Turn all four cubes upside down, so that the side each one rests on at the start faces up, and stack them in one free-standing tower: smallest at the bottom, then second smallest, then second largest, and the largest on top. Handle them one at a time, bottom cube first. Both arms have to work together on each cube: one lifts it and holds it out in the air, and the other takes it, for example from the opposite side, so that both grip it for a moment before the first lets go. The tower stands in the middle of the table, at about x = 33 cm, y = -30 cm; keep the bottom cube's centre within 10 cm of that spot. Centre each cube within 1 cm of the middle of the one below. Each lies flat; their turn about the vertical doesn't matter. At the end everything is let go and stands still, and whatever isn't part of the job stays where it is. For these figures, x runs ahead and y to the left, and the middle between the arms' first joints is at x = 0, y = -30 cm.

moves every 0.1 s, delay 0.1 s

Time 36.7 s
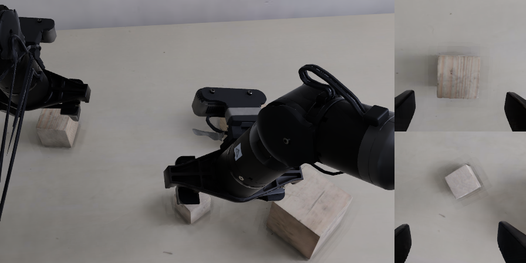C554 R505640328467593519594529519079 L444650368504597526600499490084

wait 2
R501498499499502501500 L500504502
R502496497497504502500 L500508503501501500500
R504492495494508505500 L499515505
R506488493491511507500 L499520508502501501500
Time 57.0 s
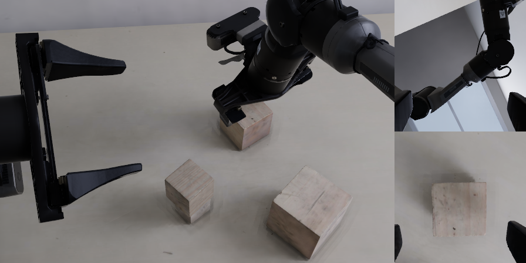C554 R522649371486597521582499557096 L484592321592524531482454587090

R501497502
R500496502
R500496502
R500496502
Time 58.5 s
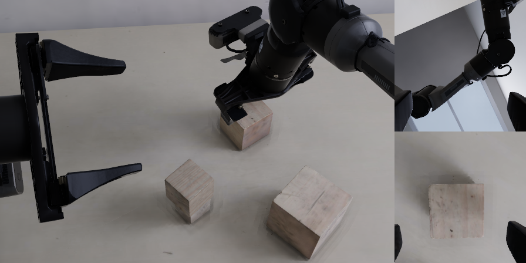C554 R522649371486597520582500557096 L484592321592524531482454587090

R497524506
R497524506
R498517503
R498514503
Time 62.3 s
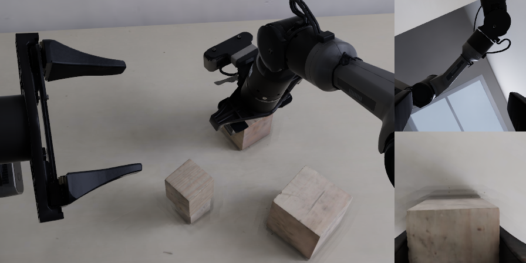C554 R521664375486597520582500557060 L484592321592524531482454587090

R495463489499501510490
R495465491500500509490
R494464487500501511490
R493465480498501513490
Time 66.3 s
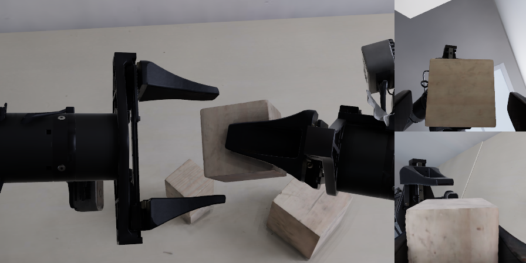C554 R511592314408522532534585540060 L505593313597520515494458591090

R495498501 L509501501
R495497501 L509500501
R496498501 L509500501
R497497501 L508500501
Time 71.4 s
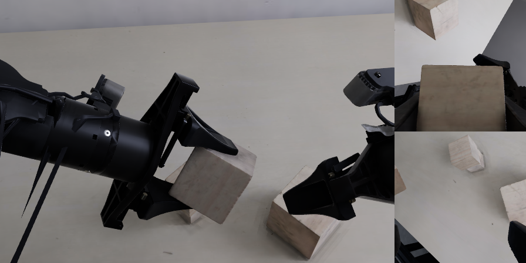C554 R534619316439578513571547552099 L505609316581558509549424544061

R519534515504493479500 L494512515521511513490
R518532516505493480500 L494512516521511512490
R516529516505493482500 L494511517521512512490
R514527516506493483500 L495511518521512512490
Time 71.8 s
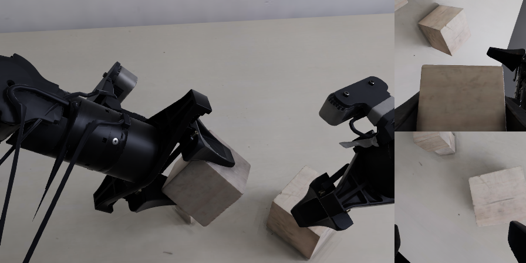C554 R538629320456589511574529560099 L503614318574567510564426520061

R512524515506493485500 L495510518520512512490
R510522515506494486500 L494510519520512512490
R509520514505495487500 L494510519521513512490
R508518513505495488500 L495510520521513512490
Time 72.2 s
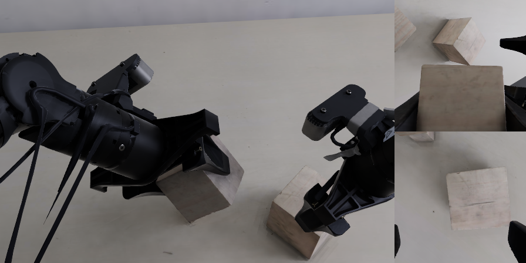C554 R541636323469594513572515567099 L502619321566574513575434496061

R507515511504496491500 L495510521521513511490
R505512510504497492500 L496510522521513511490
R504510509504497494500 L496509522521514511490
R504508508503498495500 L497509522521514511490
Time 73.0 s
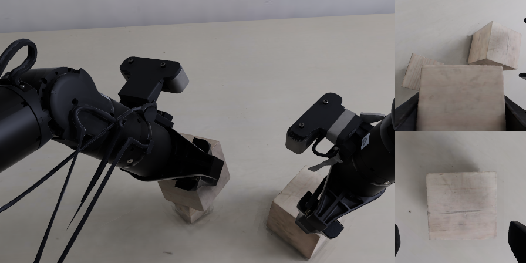C554 R542642327479597515568503573099 L500628329551583523579466449061

R503503504 L499507524521515511490
R503503503 L500507524520515511490
R503503503 L500508522518513510490
R503503503 L500509520516511508490
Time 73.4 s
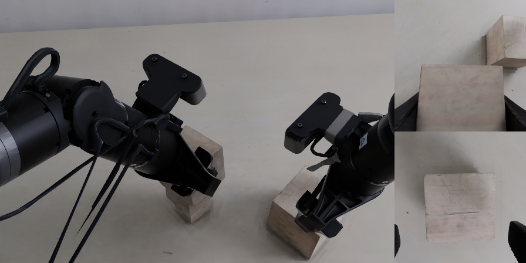C554 R542643327480597515568502573099 L499632334545584530571487431061

R502502502 L500509516512507505490
R501502501 L500510512508504503490
L499508509505501501490
L499506508503500501490
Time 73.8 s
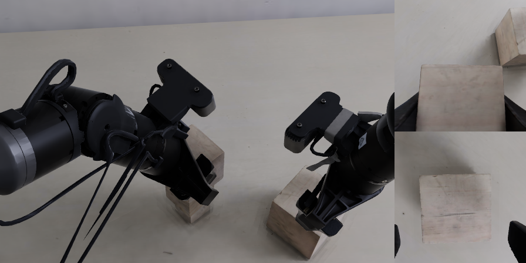C554 R542643328481597517568500573099 L500636336543584534565498424061

L499506508
L499505507
L499505507
L499504507
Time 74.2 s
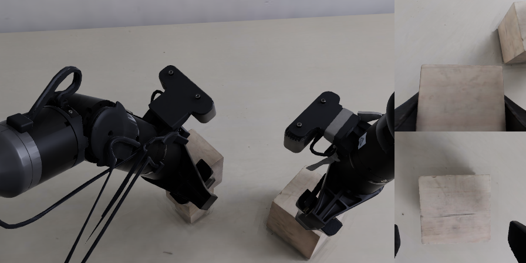C554 R542643328481597517568500573099 L499639336542584534564499424061

L500503507
L500502507
L500500507
L500499506
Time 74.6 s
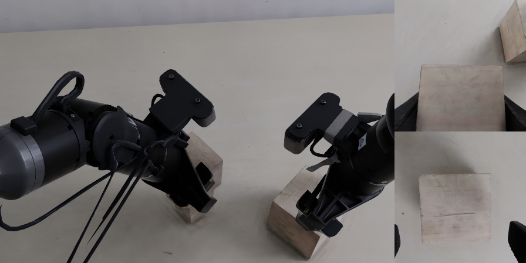C554 R543643328482597517568500573099 L499640337542584534564499423061

L500499506
L499499506
L499499505
L499499504
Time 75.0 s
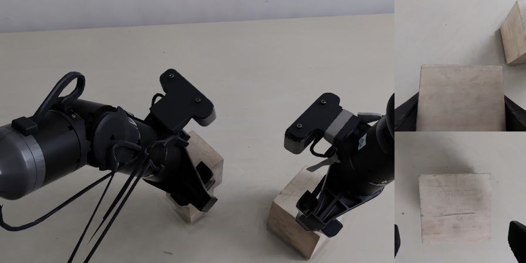C554 R543643328482597517568500573099 L499640337542584535564500424061

L499499503
L499499502
hold
R499504501 L500499501501500500540
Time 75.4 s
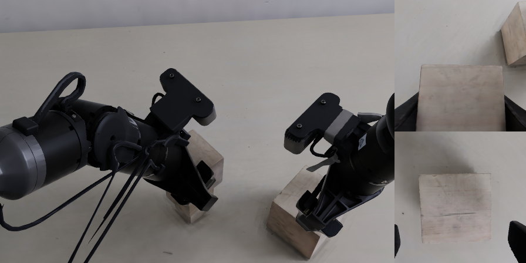C554 R543643328482597517568500573099 L500640337542583535565500424061

R498509502 L500499501501500500540
R497517504 L500499500500500500532
R496521505 L499500499500500500511
R495522506 L498498498
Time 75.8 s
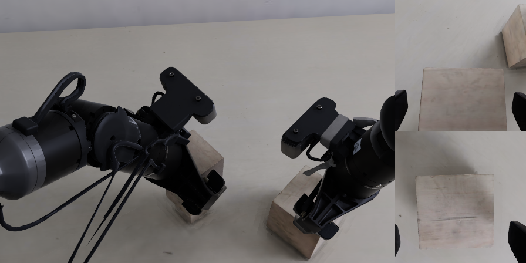C554 R542647329482597516568500573099 L500640338542583536565500424099

R495521506 L497496497
R494518505 L494490494
R494517504 L491486492
R495514504 L488485490
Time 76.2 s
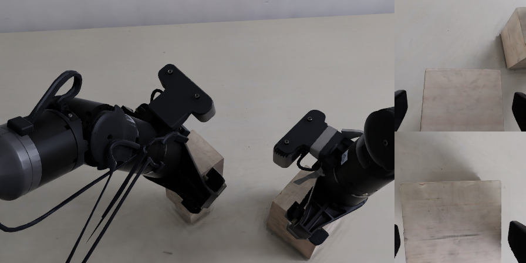C554 R541654330483597516569500573099 L499638338543582537565501424099

R496512503 L487486489
R497507502 L490492491
R497505501 L491494492
R497504501 L492494492
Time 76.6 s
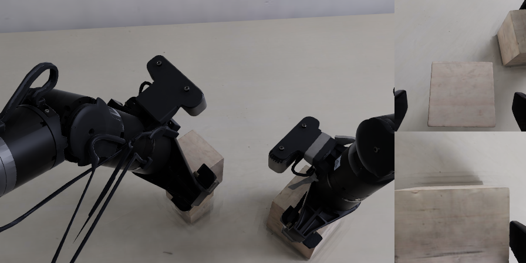C554 R540658331483597517569500573099 L497632336544582538564501423099

R497503501 L492495493
R497503501 L492496493
R498502500 L492496494497499500500
R498501500 L493497494497499500500
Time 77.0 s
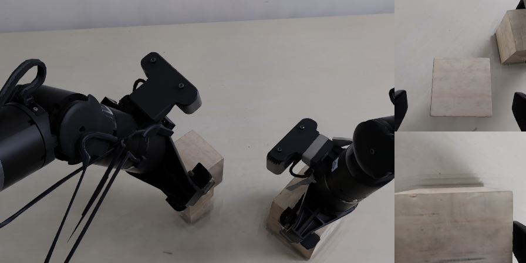C554 R540660331483597517569500573099 L496630334543582537564501424099

R498501500 L494498494496497500500
L495498494495496498500
L495497494494495497500
L495497495494495497500
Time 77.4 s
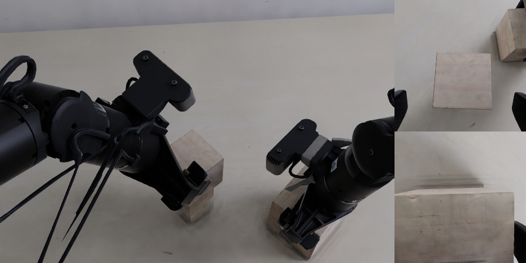C554 R540660332483597517569500573099 L494629334543582536566498425099

L496498495495496498500
L497498495496497498500
L498498496497498499500
L499499497497498499500
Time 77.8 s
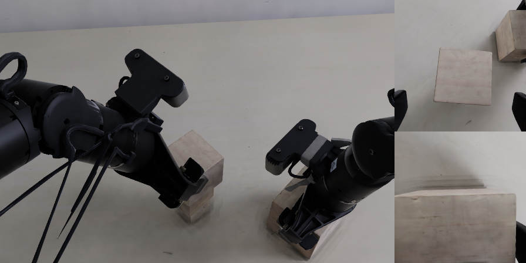C554 R540660331482597517568500573099 L493628333544583535569494428099

L499499497
L499499497
L499499498
L500498498
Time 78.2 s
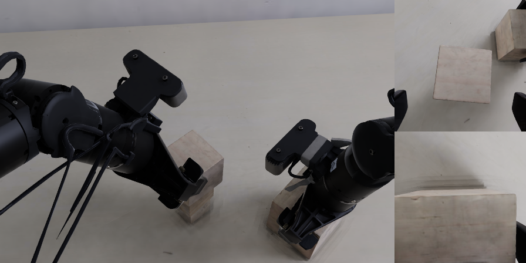C554 R540660331482597517568500573099 L493629333543583534570493429099

L500498499
hold
hold
hold
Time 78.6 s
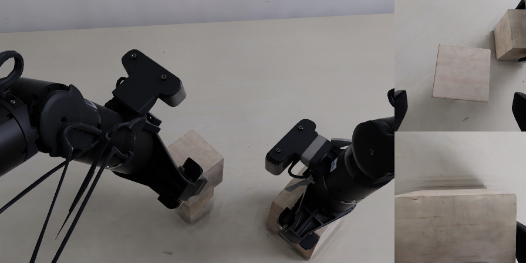C554 R540660331482597517568500573099 L493628332544583534570492429099

hold
R500500500500500500460
R500500500500499500460
R500500500500500500460
R500500500500500500460
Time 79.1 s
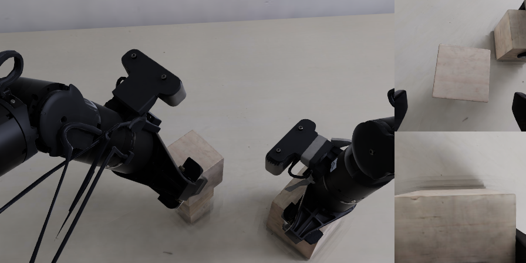C554 R539660331482597517568500573079 L493628332544583534570492429099

R500500500500500500460
R500500500500500500460
R500494500500500501490 L499499499499498499500
R500489500500500502490 L498497497497497497500
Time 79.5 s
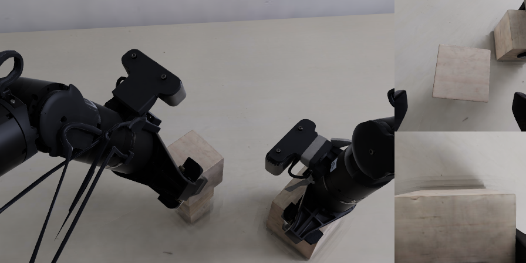C554 R539660331482597517568500573080 L493628332544583534570492429099

R497476497500502506490 L495494494492492494500
R494462495500504510490 L493492491488489492500
R495465498501504509490 L495495492490491494500
R492462497502505512490 L495495491490491494500
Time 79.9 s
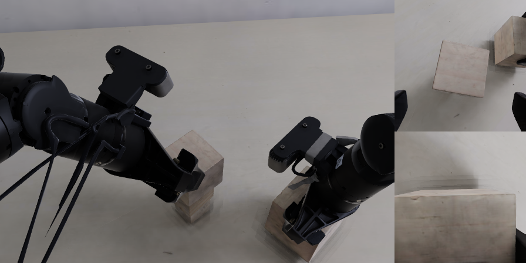C554 R538655329477596514569506572080 L491626331546583532575482437099

R488458495502507514490 L494494491489490493500
R488458495502507514490 L493494492490490493500
R486457492501508516490 L493494490489490493500
R484455490500508518490 L493494489487489492500
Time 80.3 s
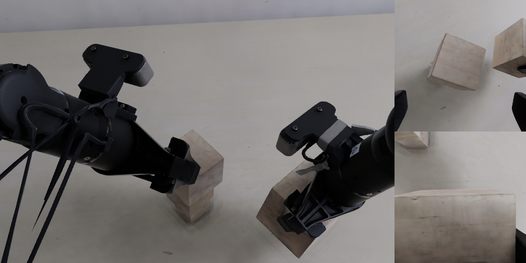C554 R535645326466593516572515567080 L490622329550582529580470448099

R486460492501507516490 L493497489488491493500
R485459491501507517490 L493497488487490493500
R484457490501508518490 L493496488486489492500
R486463492501507516490 L494497489488491493500
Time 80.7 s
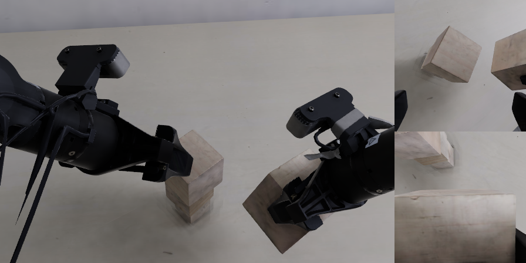C554 R530634323452586518574528561080 L487619326554580526582456462099

R485460492501507518490 L494496489486490492500
R484457492501507520490 L494494488485489491500
R488464494501506516490 L495497490488492494500
R487462494501506517490 L496496489487491493500
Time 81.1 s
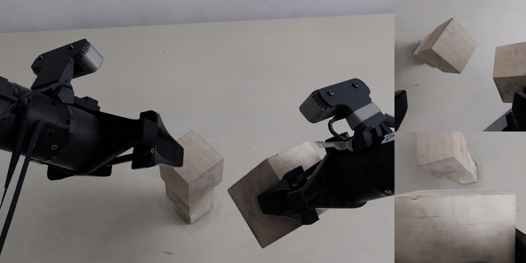C554 R526624320439576521572542556080 L485616324560577522580444480099

R486459493501506519490 L495495488485490491500
R485454492502506522490 L495492487482487488500
R484451491502506523490 L496491487481487487500
R486453492503505523490 L497491487481487487500
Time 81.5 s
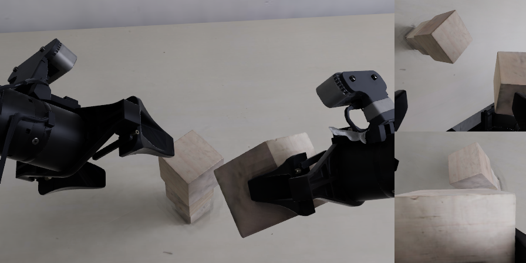C554 R521614317427564525566555551080 L484612321566573519574433499099

R487454492504504523490 L498490487481488487500
R490456493505504522490 L499490487481488487500
R491457494505504521490 L500490488481488487500
R493458495505504520490 L502490489481489486500
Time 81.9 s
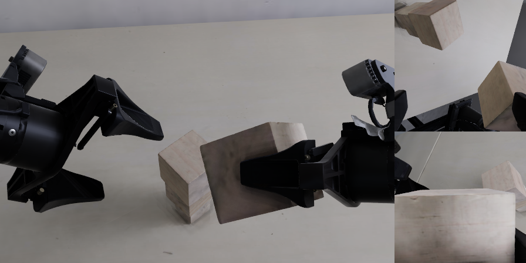C554 R517604315416546529554569547080 L483607319574565517561425524099

R495460496506504519490 L503490490481489486500
R495464496506503517490 L503489491481489486500
R495467496506502515490 L504489492481489485500
R492475498505501511490 L505489494481489485500
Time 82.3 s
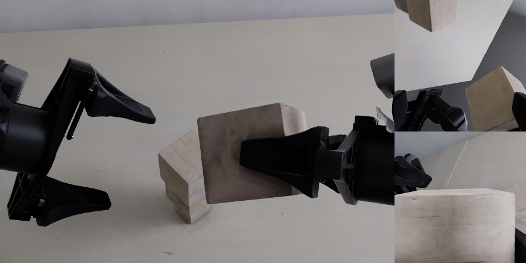C554 R516596314411530535544577546080 L483602317581556517543423546099

R489481498504500507490 L506489496481489484500
R489486498504500505490 L507488496481490484500
R489489500503500504490 L508488495481490484500
R490491501502500503490 L509488494481492483500
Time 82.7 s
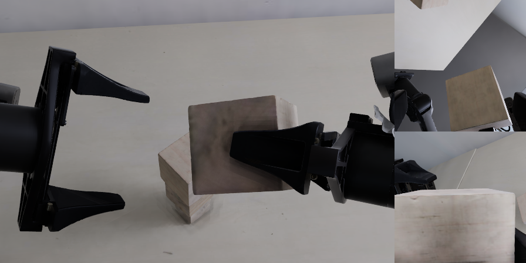C554 R513593314410524537540578547080 L485598316588543519522427565099

R492492501502499503490 L510487493481493483500
R494491500502499503490 L512487493482494483500
R495489500503499503490 L515487492483495483500
R496489499502499502490 L519492492487498486500
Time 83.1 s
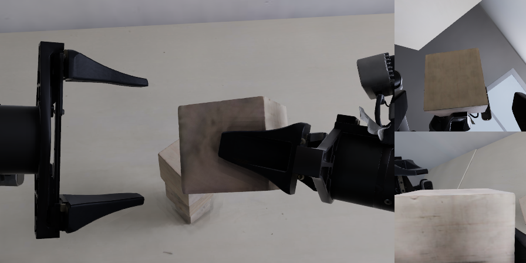C554 R511594315410524537540579547080 L488593315593529521501439579099

R497489499502499502490 L523496493490500490500
R498488498502499503490 L525502496494501494500
R498488498502499503490 L526506499496502497500
R498488498502499503490 L525511502497501500500
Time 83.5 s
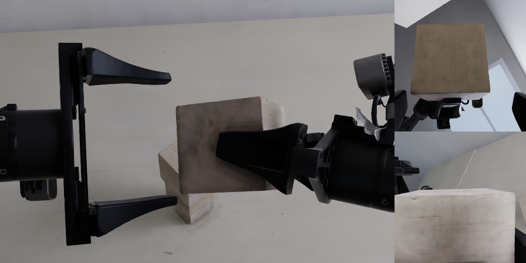C554 R510595315410524538541578547080 L495589313596519519494446584099

R498489498502499502490 L523512503
R498490498502499502490 L516508504
R499491498 L514507504
R500494498 L513507504
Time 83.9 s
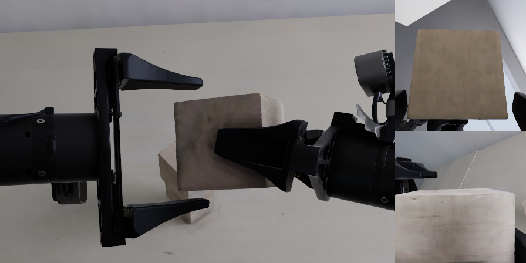C554 R510593315410523538540579547080 L501591313596520519494448585099

R500496498 L512507503
R500497498 L511507502
R500498499 L511507502
L510506502
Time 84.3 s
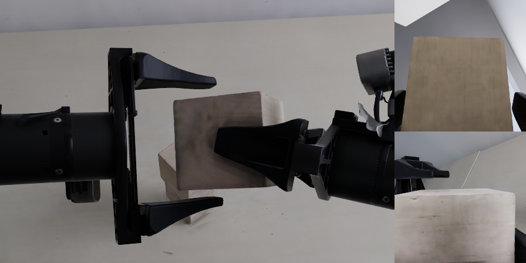C554 R510592314410522537539578548080 L504592314596520519494448585099

L510506502
L510506502
L508507502
L507507502
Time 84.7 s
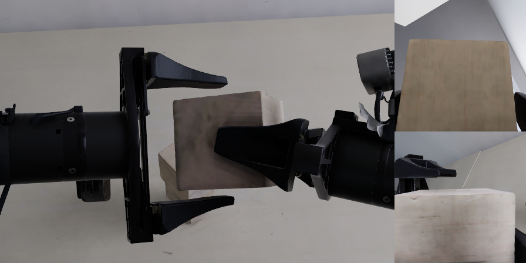C554 R510592314410522537539578549080 L507592314596520519494448585099

L505506501
L504505501
L504505500
L504505500
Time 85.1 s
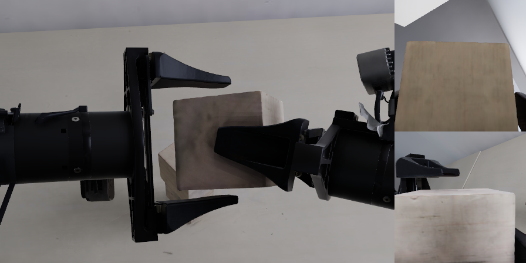C554 R510592314410522537539579548080 L507592315596520519494448585099

L503505501
L501503501
hold
hold
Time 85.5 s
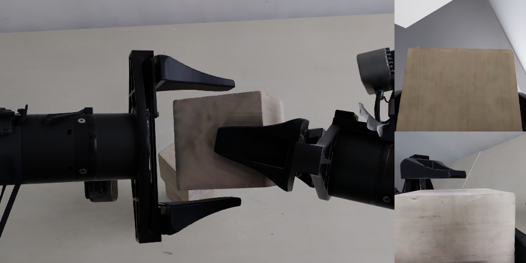C554 R510592314410522537538579548080 L508594315596521518495448585099

hold
L500500500500500500460
L500500500500500500460
L500500500500500500460
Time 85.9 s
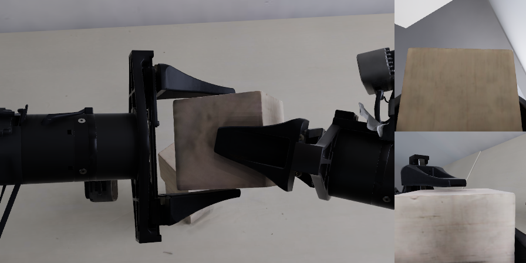C554 R510592314410522537539579548080 L508594315596521518495448585081

L500500500500500499460
L500500500500500499460
L500500500500500500460
hold
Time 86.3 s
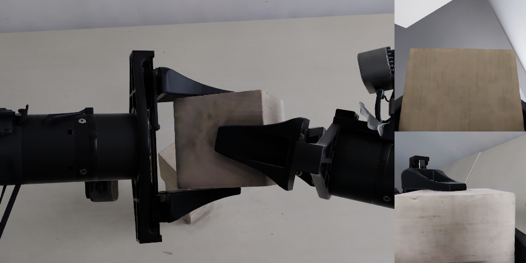C554 R510592315410521537539578549080 L508594315596520518495447585078

hold
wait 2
R500501500500500500521
R500500500500500500521
R505499498500500500517 L498501501
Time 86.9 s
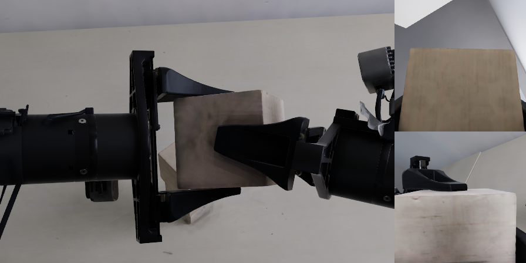C554 R510591314409521537538579549090 L508594315596521518495448585078

R510503497 L496498500
R522502491 L492499502
R532501486 L488501504502501501490
R534510488498502493500 L489503504507503505490
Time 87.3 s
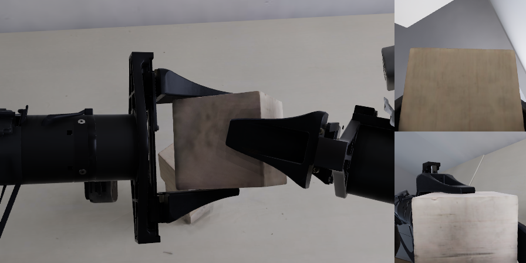C554 R514588313409518538536579549100 L508594315596521518495448585078

R532519491496504488500 L493505501512505508490
R530532499494508483500 L498504498517508511490
R529540507493512481500 L501501497520510512490
R529541511494513481500 L501500498521511512490
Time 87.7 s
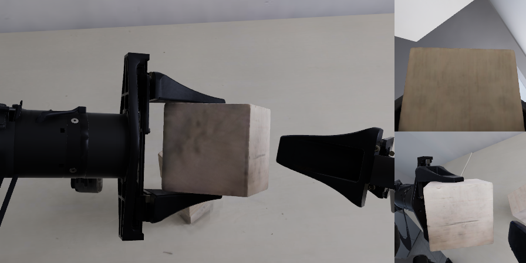C554 R524590310413528540546576546100 L505598316594529516505439579078

R530540513496514481500 L501500498521511512490
R530537514497514482500 L501501498522511512490
R530535514498514484500 L501501498522511512490
R528532513499513486500 L501501500522511512490
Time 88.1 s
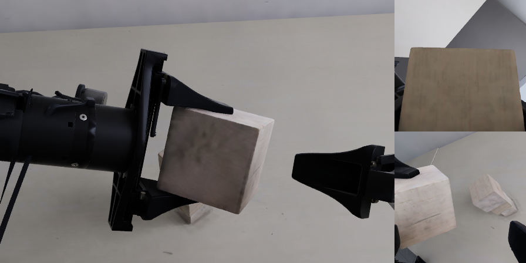C554 R531599312424544549563568538100 L505600316591540513523426563078

R527530512500511487500 L500501502522511513490
R525527511501510488500 L499501504522511512490
R524525510501509489500 L498501506522511512490
R523523509501509490500 L498501507522511512490
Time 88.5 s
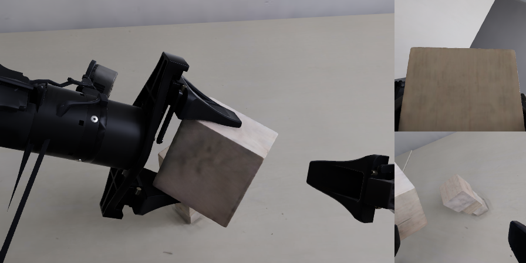C554 R538606314435552555574560532100 L505602317586551511542420543078

R521521509501509490500 L498501507522511512490
R519519508502508492500 L498501508522512511490
R517517508502507492500 L498501508522512511490
R514515506502505493500 L497501509522512511490
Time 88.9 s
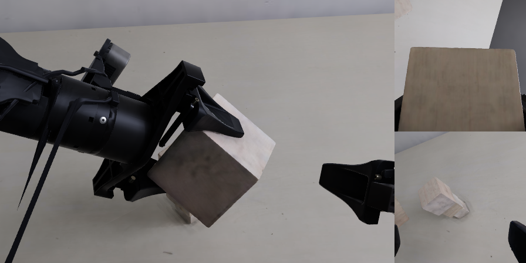C554 R543610316443555561580554527100 L504604319579560512558421519078

R512514506501504494500 L497500510523512511490
R511513505501503495500 L497499513523512511490
R510512505501503495500 L497499514523512511490
R509511504501502495500 L497499516523511511490
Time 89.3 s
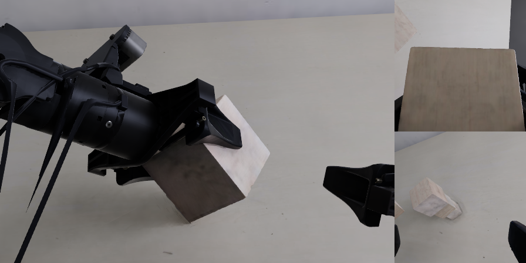C554 R544612316445556562582551525100 L503607321572568513569428494078

R508509505501503496500 L497499517523511511490
R508509504501502496500 L497498518524511511490
R507509504501502496500 L497497519524512510490
R507509504501502496500 L498496520524512510490
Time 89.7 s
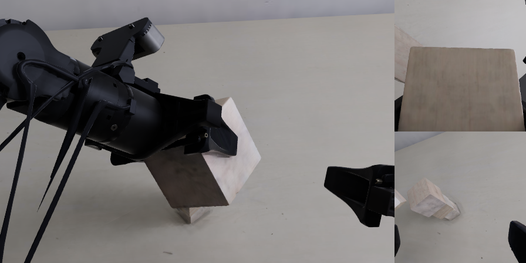C554 R545613317446556563583551525100 L502609324564574518576442470078

R506506503501502497500 L498496521524512510490
R503504502 L499496522524511510490
R501503501 L499496522524511510490
L499495523524512510490
